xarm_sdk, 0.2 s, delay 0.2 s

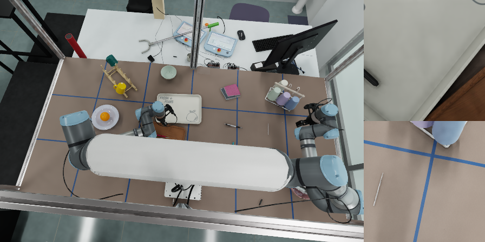R 413 -815 236, 4 -5 -100, 19 -98 5, 87. L 417 202 56, 0 -1 -100, -74 -67 1, 20. Camera -146 8 1650, 35 2 -94, 8 -100 1
right.set_servo_cartesian([413.0, -814.8, 235.9, 176.9, -1.5, 11.3])
right.set_gripper_position(849)
left.set_servo_cartesian([416.9, 201.9, 56.5, 179.7, -0.3, -47.9])
left.set_gripper_position(191)

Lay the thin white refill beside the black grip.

left.set_servo_cartesian([383.3, 197.5, 54.2, 179.9, -0.1, -60.8])
left.set_gripper_position(190)
